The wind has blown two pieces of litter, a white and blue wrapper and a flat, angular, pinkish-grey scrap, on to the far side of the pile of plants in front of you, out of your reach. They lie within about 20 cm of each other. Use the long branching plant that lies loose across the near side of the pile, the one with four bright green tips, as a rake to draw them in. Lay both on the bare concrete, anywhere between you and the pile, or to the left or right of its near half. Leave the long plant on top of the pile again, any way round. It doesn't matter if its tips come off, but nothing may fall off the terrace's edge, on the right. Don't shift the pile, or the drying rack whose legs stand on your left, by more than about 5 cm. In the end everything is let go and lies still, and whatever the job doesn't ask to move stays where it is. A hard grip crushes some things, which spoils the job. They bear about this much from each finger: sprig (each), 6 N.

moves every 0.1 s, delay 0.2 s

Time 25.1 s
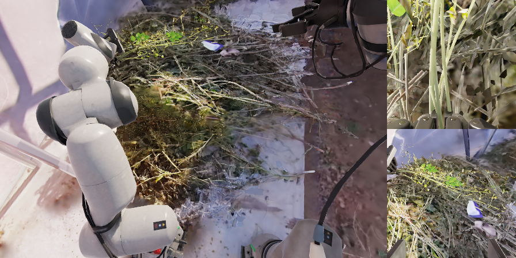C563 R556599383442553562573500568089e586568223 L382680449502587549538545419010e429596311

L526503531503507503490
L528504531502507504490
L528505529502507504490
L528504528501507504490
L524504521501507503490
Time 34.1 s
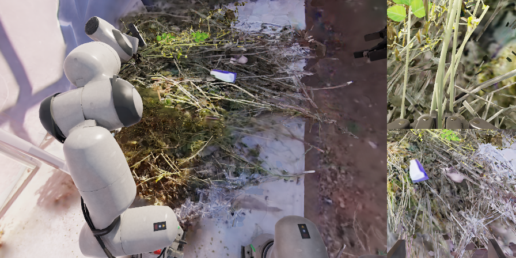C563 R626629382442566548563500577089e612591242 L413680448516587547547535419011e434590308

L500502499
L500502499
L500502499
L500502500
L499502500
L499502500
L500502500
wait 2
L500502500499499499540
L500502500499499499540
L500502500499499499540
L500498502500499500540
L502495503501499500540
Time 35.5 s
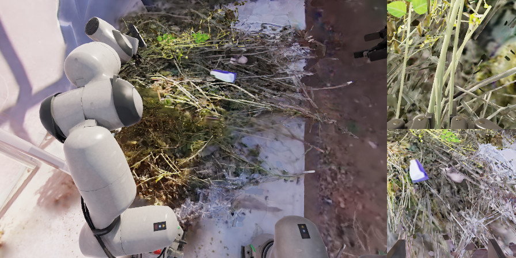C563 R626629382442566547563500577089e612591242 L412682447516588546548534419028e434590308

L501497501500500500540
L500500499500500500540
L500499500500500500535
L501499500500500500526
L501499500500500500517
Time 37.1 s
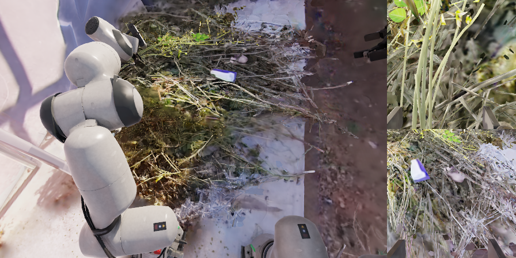C563 R626629382442566547563500577089e612591242 L412680448515587546548534419089e434589307

L496475485
L504470482498501500500
L512470481497503501500
L527472482496504502500
L535475483494505502500
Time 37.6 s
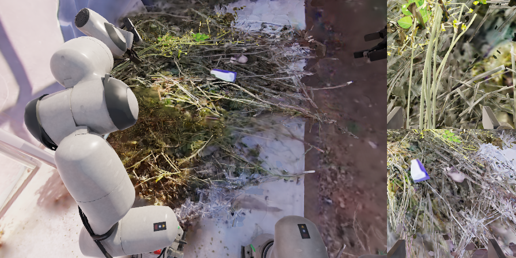C563 R626629382442566547563500577089e612591242 L414667441516588544546533418089e436582300

L547479485493507502500
L550480487492508503500
L553481487492508503500
L553480487492508503500
L552486488492508503500
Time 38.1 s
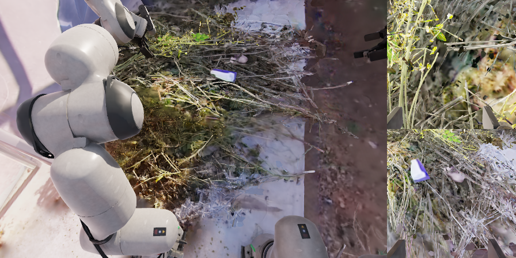C563 R626629382442566547563500577089e612591242 L439655433517594531533524409089e443576295

L551493489492508504500
L552505491493509504500
L552513492494510504500
L550522492494510505500
L550525493494510505500
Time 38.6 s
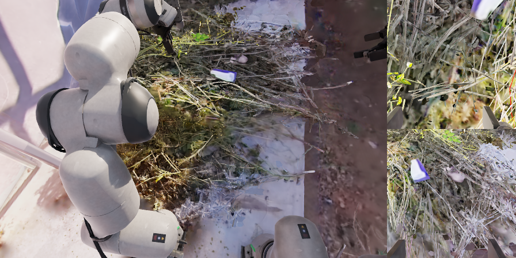C563 R626629382442566547563500577089e612591242 L468654426515598515515513402089e451578296

L552526494494510505500
L551525494494510505500
L550524493494510505500
L551525494494510504500
L544522496495509504500
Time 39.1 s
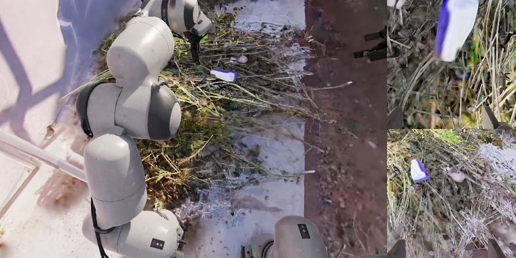C563 R626629382442566547563500577089e612591242 L496668421507600501494502400089e461587304

L537518497496508504500
L524510497497505502500
L516507498498503501500
L505503501
L502501501
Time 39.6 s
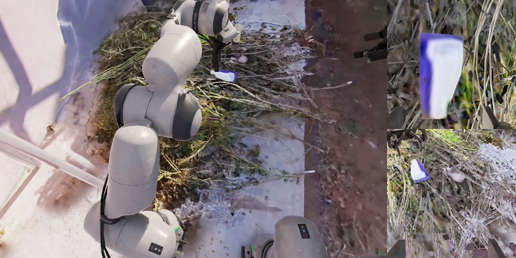C563 R626629382442566547563500577089e612591242 L513677418502600494482495402089e469599310

hold
hold
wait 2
L503506500
L505512500
L510524500501501500500
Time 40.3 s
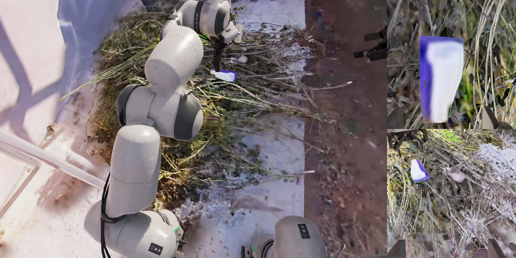C563 R626629382442566547563500577089e612591242 L514677419502600494481494402089e470601311

L513531500503501500500
L512530499
L508525499
L502519501
L501518501
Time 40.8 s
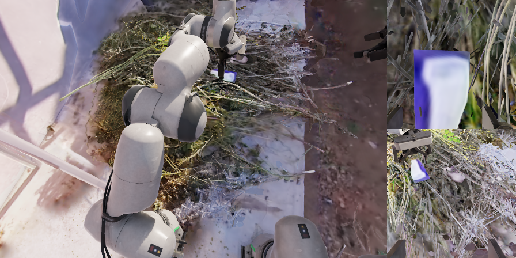C563 R626629382442566547563500577089e612591242 L519691418502600496480496402089e472602311

L500514501
L500509501
L501504501
L501502500
hold
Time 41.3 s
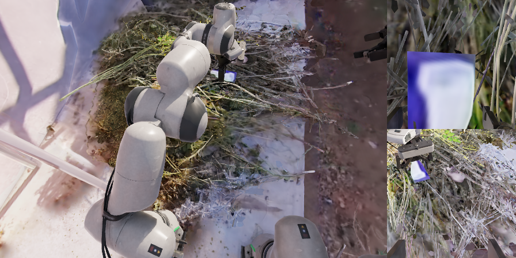C563 R626629382442566547563500577089e612591242 L519697418502600496480496402089e473604312

hold
hold
L500500501501500500460
L500500500501500500460
L499500500500500501460
L499500500500500501460
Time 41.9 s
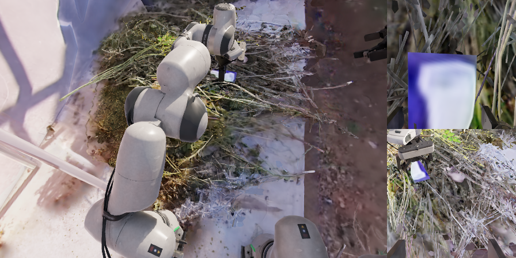C563 R626629382442566547563500577089e612591242 L519697418502600496480497402077e473604312

L500500501500500500460
L500501500500500500460
L500501500500500500460
L500501500500500500460
hold
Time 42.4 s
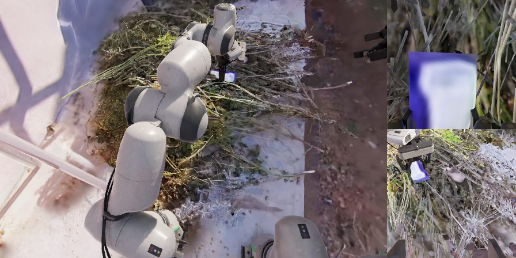C563 R626629382442566547563500577089e612591242 L519697418501600496480497402060e473603311

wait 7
L501494498
L503488497
L505474492
L506465488
L501459485500498500490
L496459485500497500490
L479465486500493499490
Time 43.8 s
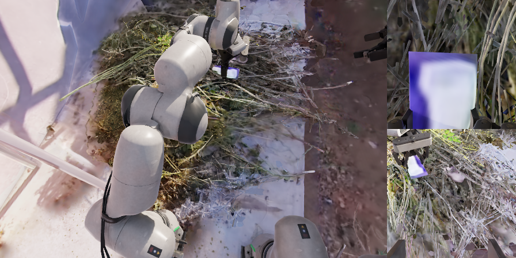C563 R626629382442566547563500577089e612591242 L522684414502600497481497402060e472596307

L467471486500488499490
L451480487501485498490
L445483487501483497490
L442486487501482497490
L442485487502482498490
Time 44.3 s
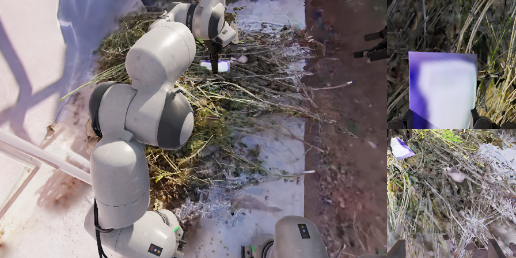C563 R626629382442566547563500577089e612591242 L502669408505600499505499400060e464581296

L453487485502483498490
L462489482501483498490
L487496477501485498490
L508501473502487498490
L536507465502489498490
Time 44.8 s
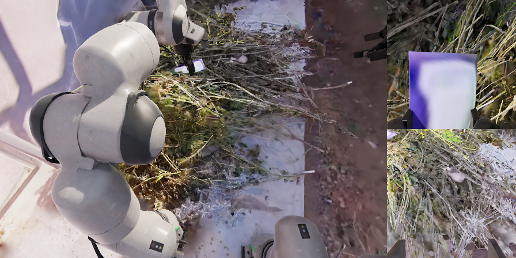C563 R626629382442566547563500577089e612591242 L479663400508600503537500407060e455569283

L547509462501490499490
L554511460501490500490
L553511462501490500490
L552511462501490499490
L552510462501490499490
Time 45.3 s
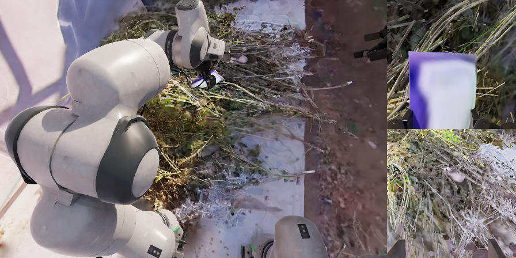C563 R626629382442566547563500577089e612591242 L504668381510599507555500417059e456563271

L553511461502490499490
L553511462502490499490
L551513464501491499490
L551515466501491500490
L551524471501492500490
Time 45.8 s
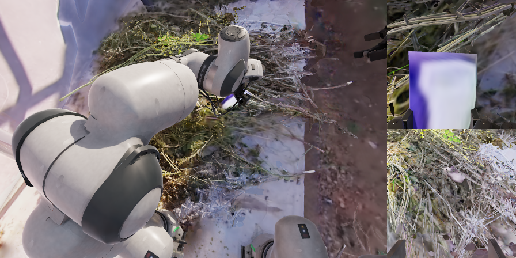C563 R626629382442566547563500577089e612591242 L533674360511599510570499428059e461563267

L551531474501493500490
L548539481501494499490
L547541484501495500490
L546544485501496500490
L547544485501496500490
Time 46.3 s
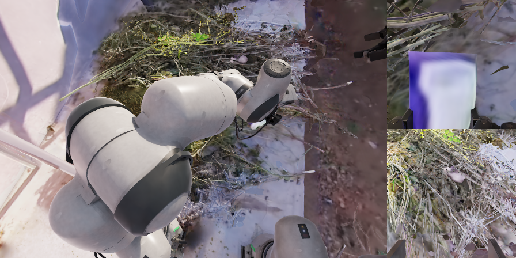C563 R626629382442566547563500577089e612591242 L559692346511599512578499438059e473569272

L540544488501496500490
L533544491
L522540496501499500490
L516538498
L509532500
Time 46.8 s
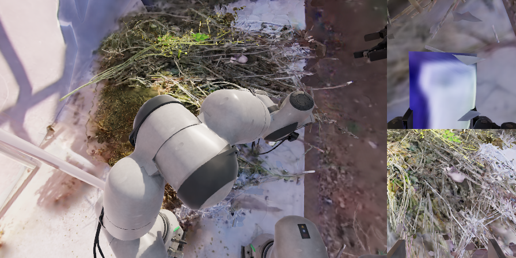C563 R626629382442566547563500577089e612591242 L578717339510599513581499442059e490582280

L506528501
L503519501
L502514501
L502508501
L502506501
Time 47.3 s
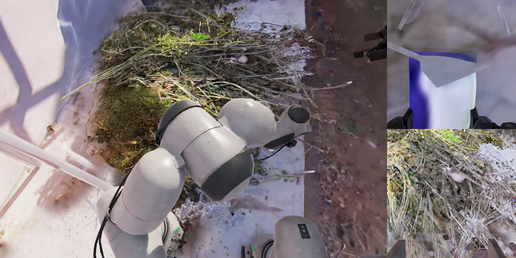C563 R626629382442566547563500577089e612591242 L580730339510599513582500442059e497591283

L501502501
hold
hold
hold
L501500501500499500529
L501500501500499500529
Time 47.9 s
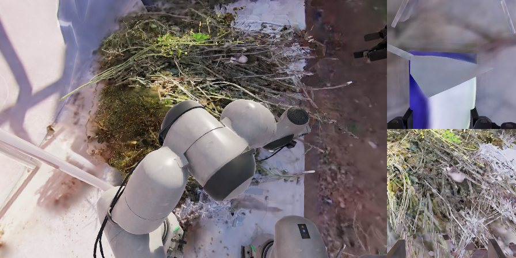C563 R626629382442566547563500577089e612591242 L581732339510599513581500442059e498592283

L500500500500500500529
L500500500500500500523
L500499500500500500515
L500499500500500500505
hold
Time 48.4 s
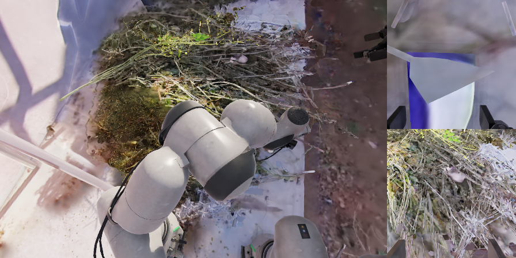C563 R626629382442566547563500577089e612591242 L581732339510599514582500443089e498592283

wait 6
L499494500
L499488500
L498476500
L497468500
L493459506501501499500
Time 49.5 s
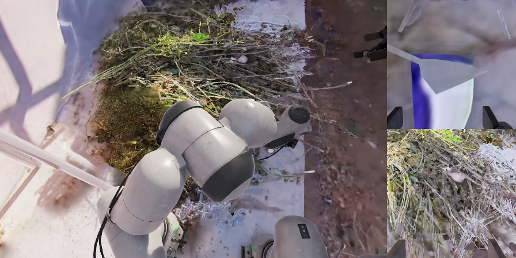C563 R626629382442566547563500577089e612591242 L580727339510599514582500443088e495588282

L488455512501502498500
L480457523503504497500
L475460530504506496500
L472463537505507495500
L470464540506508494500
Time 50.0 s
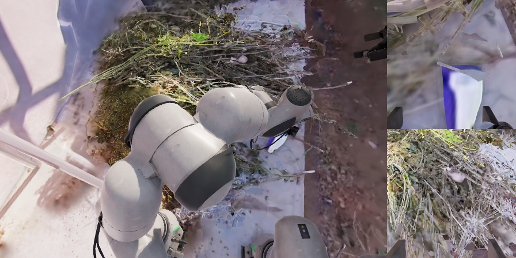C563 R626629382442566547563500577089e612591242 L573703349515597518578500438088e484577278

L469464543506508494500
L469465541506508493500
L472471545506508493500
L473478547506507494500
L477491553506507494500
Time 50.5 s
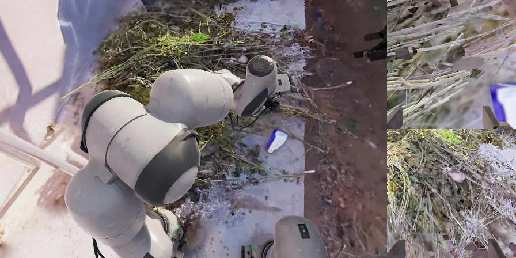C563 R626629382442566547563500577089e612591242 L556684372528592527568500427088e470571280

L481497557506508494500
L482506561506508494500
L483507562505507494500
L483506563506507493500
L482507564506507494500e476534544
